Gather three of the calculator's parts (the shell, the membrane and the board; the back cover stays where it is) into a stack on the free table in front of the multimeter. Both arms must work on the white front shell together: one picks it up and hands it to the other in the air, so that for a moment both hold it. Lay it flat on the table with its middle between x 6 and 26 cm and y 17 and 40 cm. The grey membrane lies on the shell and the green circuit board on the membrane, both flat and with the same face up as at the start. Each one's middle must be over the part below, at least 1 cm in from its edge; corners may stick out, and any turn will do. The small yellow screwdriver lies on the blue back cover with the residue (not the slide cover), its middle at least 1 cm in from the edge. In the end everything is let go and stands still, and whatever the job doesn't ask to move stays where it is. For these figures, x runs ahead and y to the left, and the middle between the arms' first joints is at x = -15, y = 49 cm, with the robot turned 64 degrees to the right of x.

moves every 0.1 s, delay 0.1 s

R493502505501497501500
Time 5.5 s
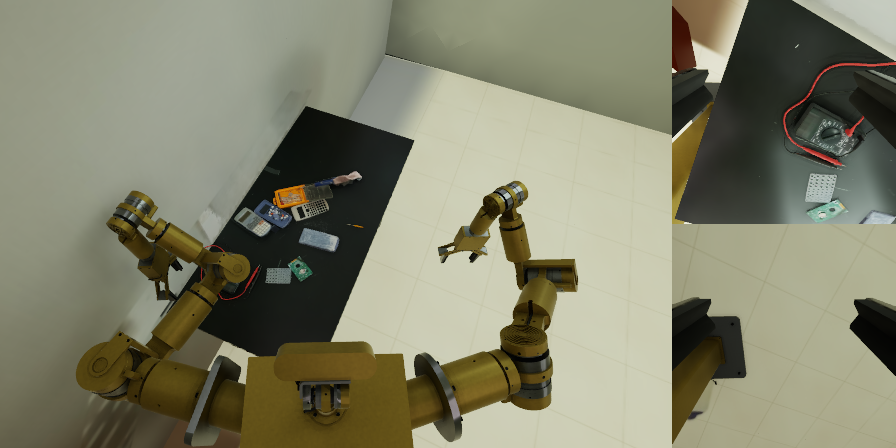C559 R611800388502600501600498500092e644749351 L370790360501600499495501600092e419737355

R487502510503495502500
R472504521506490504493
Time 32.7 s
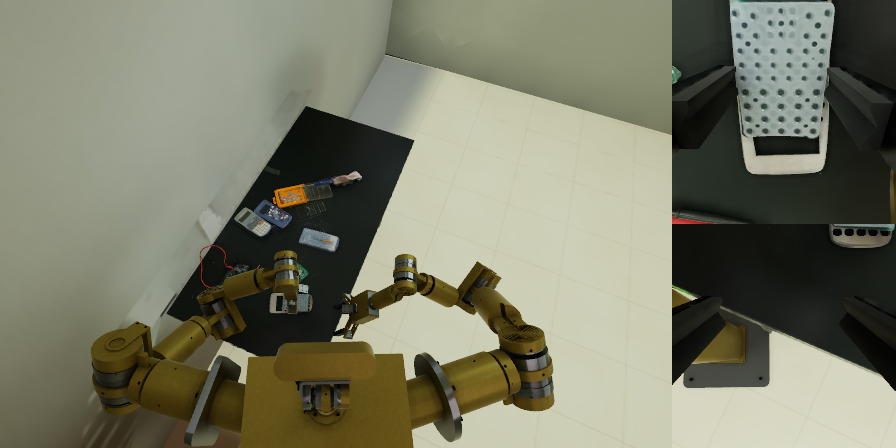C559 R500820339449586500500500600081e606773342 L464831360499600499497499400065e409764340

L500499500500500500510
Le495495506
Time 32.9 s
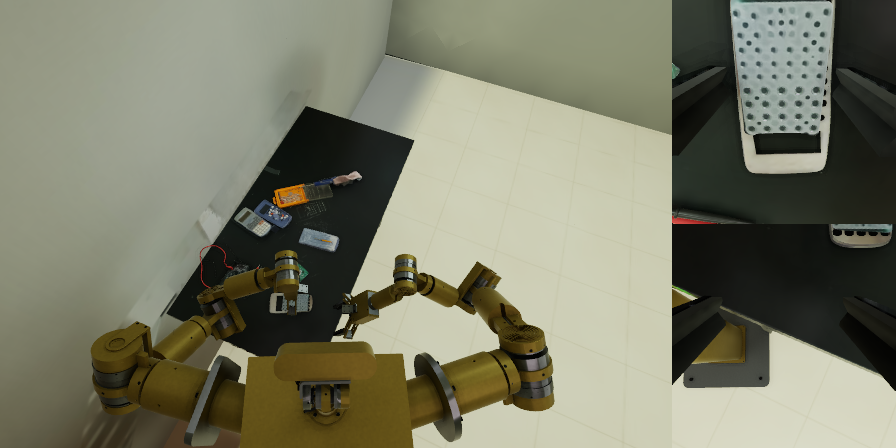C559 R500820339449586500500500600081e606773342 L464831360498600499497499400075e408764341

Le495495506
L498499502
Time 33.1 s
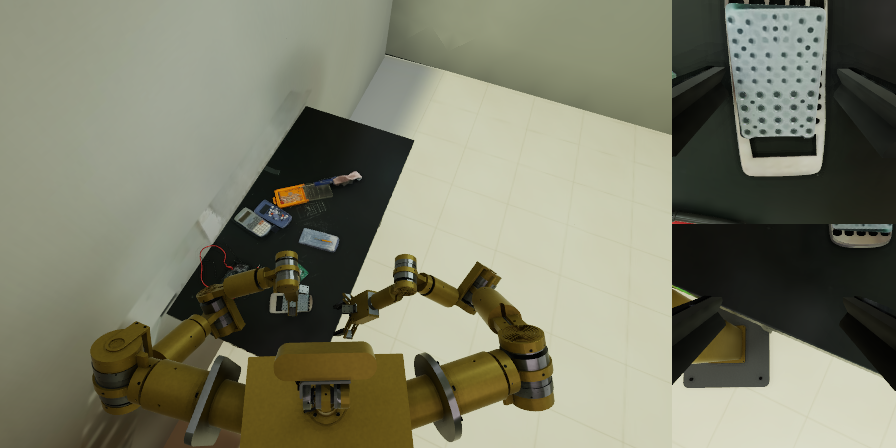C559 R500820339449586500500500600081e606773342 L464831359499600499497499400076e408763341

hold
hold
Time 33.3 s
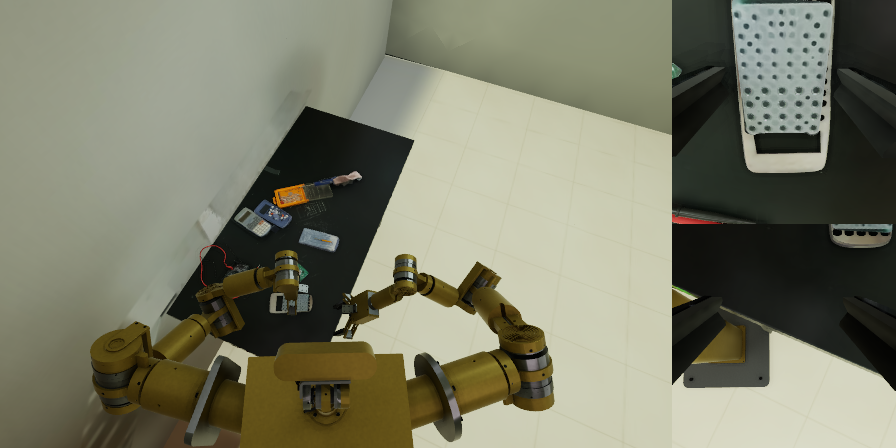C559 R500820339449586500500500600081e606773342 L464831360498600500497500400076e408763342

hold
hold
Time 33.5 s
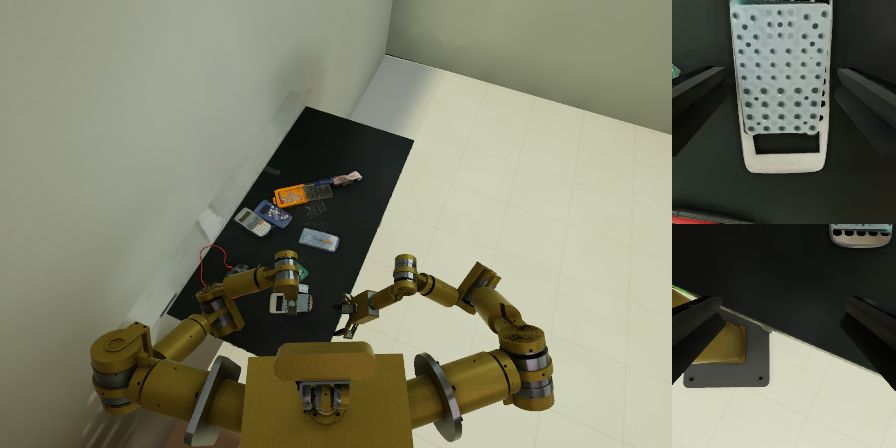C559 R500820339449586500500500600081e606773342 L464831360498600499497499400076e408763342

hold
hold
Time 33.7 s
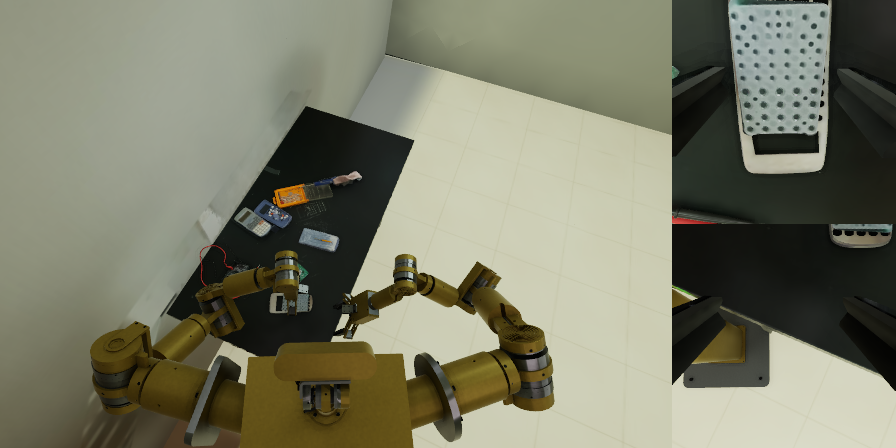C559 R500820339449586500500500600081e606773342 L464831360498600499497499400076e408763342

hold
L500492500
L500484500
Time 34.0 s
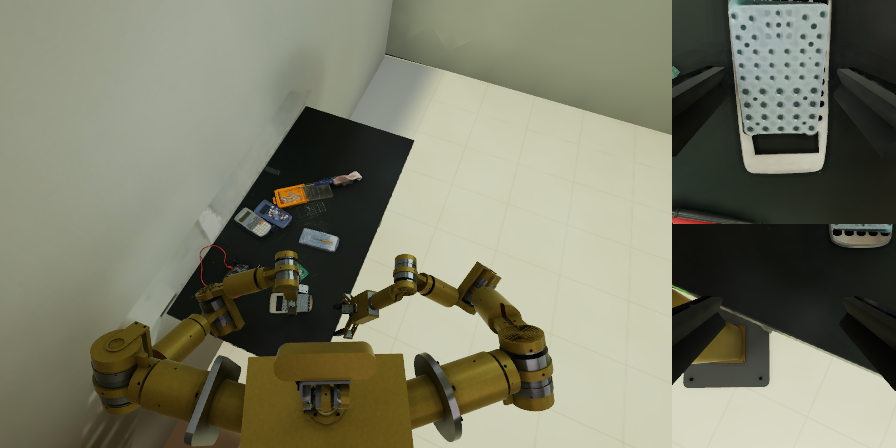C559 R500820339449586500500500600081e606773342 L464830360498600499497499400076e408763342

L501482512500508499500
L501483523500515499500
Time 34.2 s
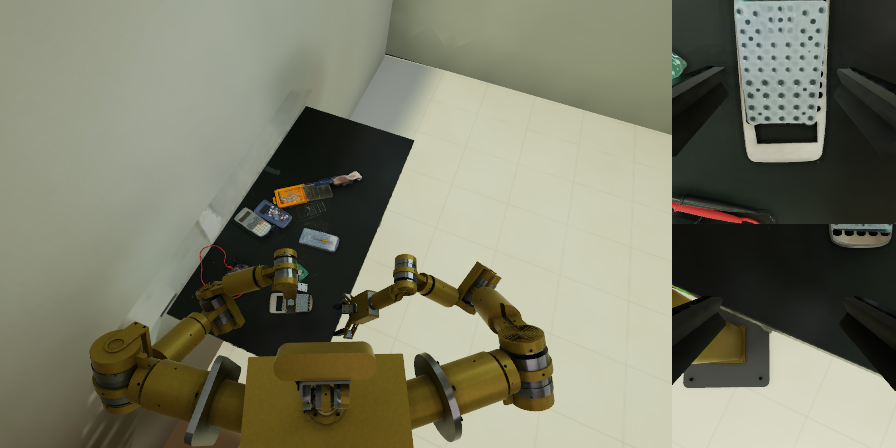C559 R500820339449586500500500600081e606773342 L464827360498600499494499400076e408761343

L499489537500521500506
L498496546500527500506
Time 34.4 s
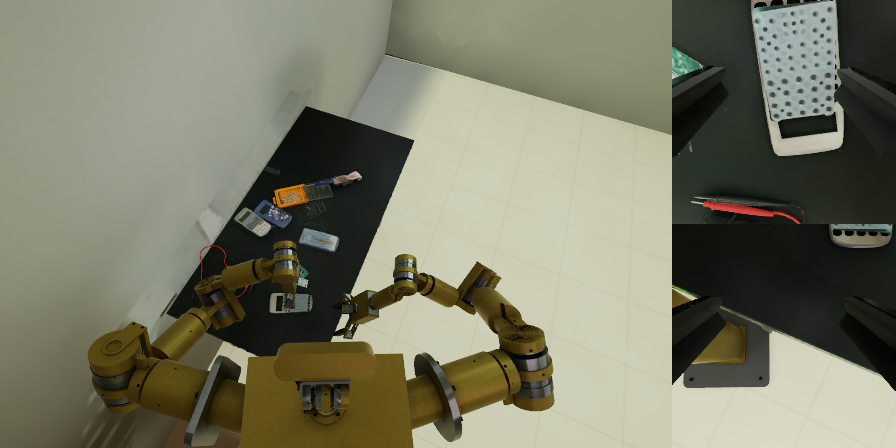C559 R500820339449586500500500600081e606773342 L464824366499600499479499402076e408756347

L496498549501527499508
L496499548501528499505
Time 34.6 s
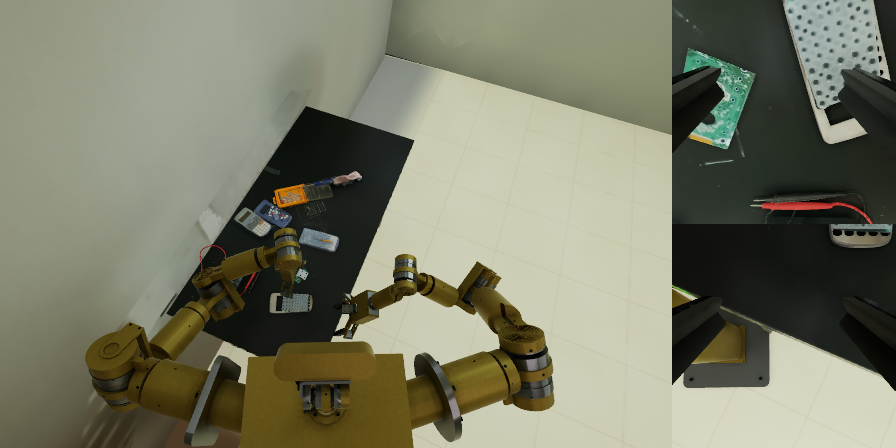C559 R500820339449586500500500600081e606773342 L464824376500600499457499410081e407751350

L496503542501524500506
L497505536501519500500
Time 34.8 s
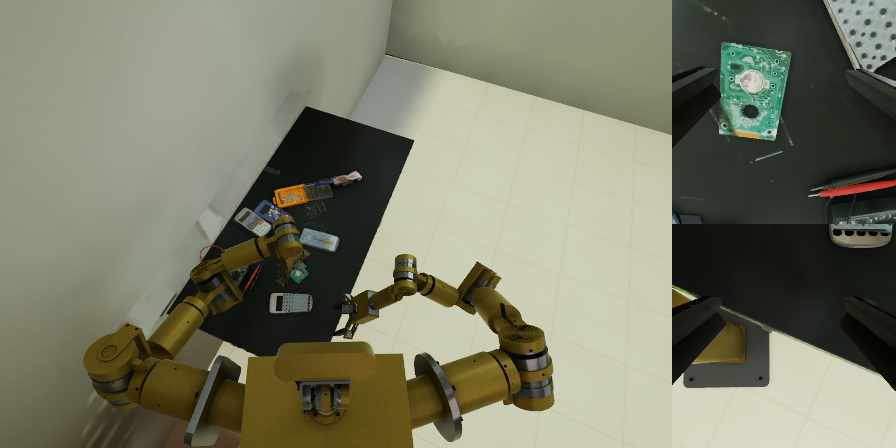C559 R500820339449586500500500600081e606773342 L463824385501600499438500421084e407746353

L498511519500510500500
L499515506
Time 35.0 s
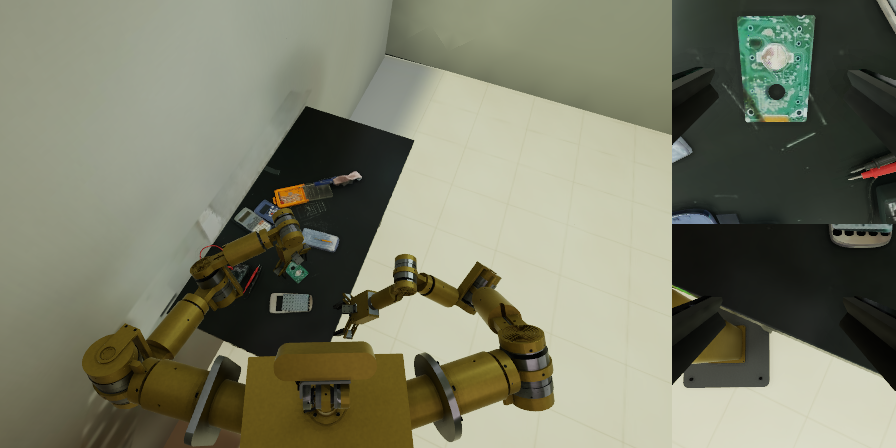C559 R500820339449586500500500600081e606773342 L462826392501600500429500429087e408743354

L500512500
L499509498
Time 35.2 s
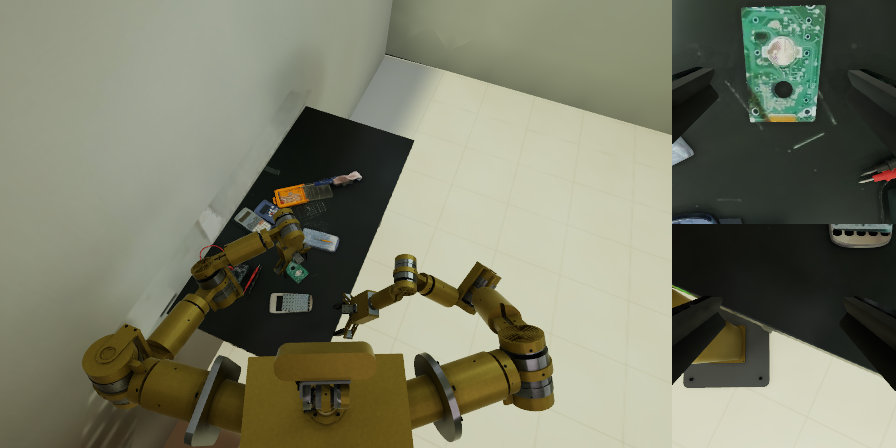C559 R500820339449586500500500600081e606773342 L462828393501600500429501430087e409743353

L500505499
L500502500
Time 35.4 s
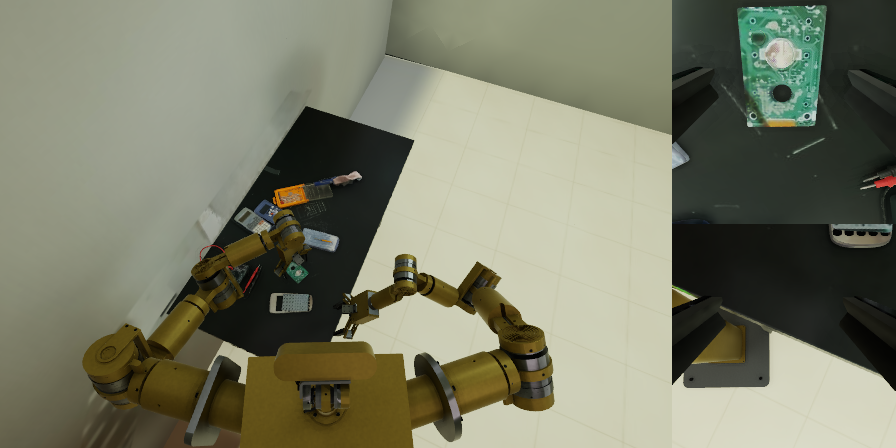C559 R500820339449586500500500600081e606773342 L462830393501600500429500429087e409744353

hold
hold
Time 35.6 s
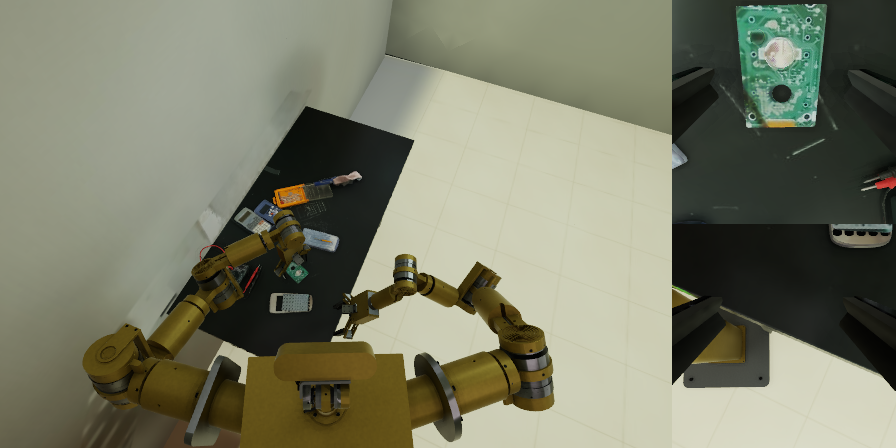C559 R500820339449586500500500600081e606773342 L462830393501600500429500429087e409744353

hold
L500503499500500501495
L500505499501500501495
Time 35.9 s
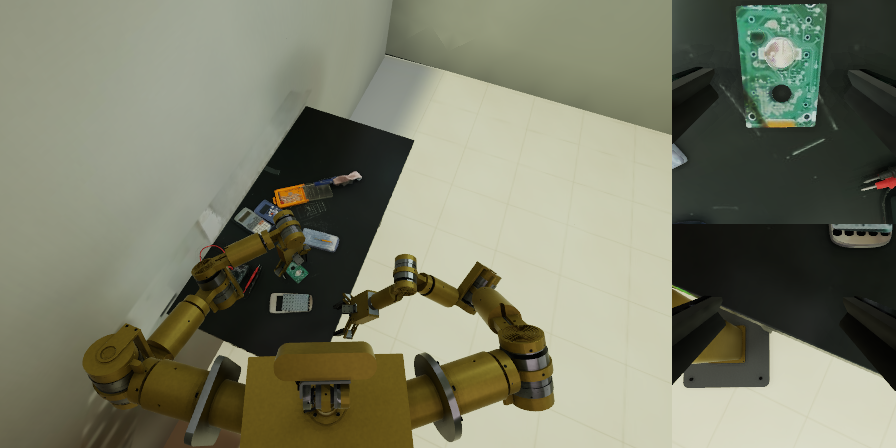C559 R500820339449586500500500600081e606773342 L462830393500600500429500429086e409744353

L502505499501500501489
L501506499500500501492
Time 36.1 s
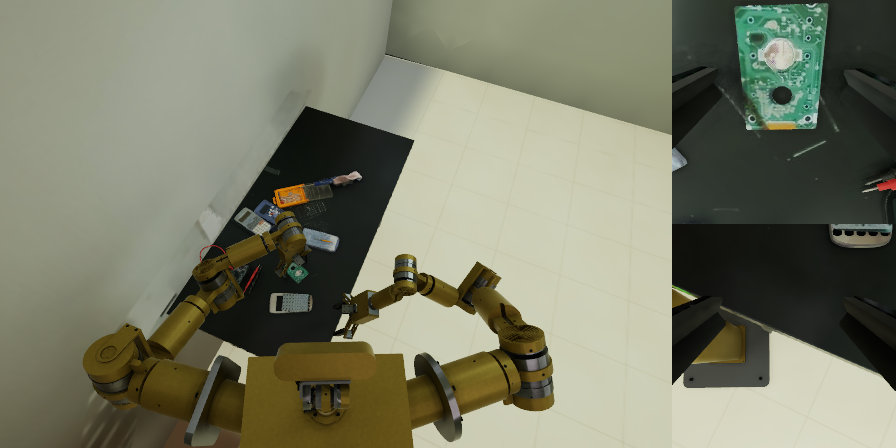C559 R500820339449586500500500600081e606773342 L462831393500600501429500430081e410744352

L501504499
hold
